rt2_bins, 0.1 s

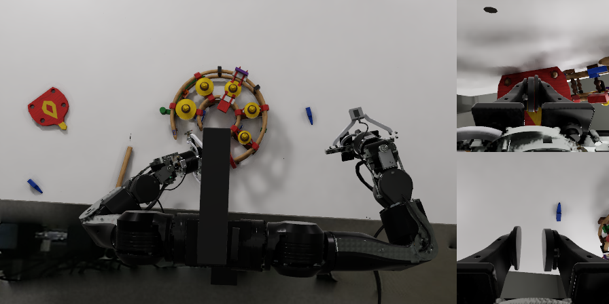R 287 -306 148, 45 11 -89, -25 97 0, 25. L 240 17 25, 42 -74 -53, 90 40 16, 0. Camera 10 -17 1560, 15 1 -99, 7 -100 0

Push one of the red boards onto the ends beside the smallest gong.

0 128 128 128 128 128 128 177 128 127 128 128 128 128 255
